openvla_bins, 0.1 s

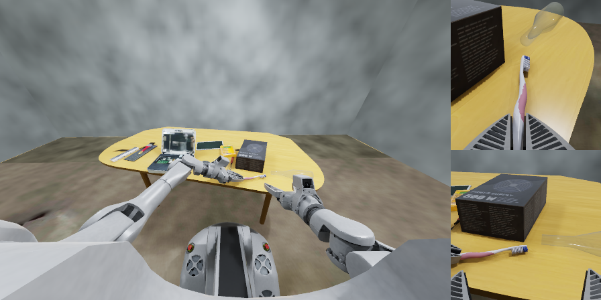R 249 162 600, -1 -8 100, 100 -1 1, 119. L 95 169 776, 82 30 48, 31 49 -82, 12. Base. Camera 572, 0 -86 -52

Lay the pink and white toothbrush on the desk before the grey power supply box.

128 128 128 128 128 128 253 129 130 129 128 128 128 0 128 128 128
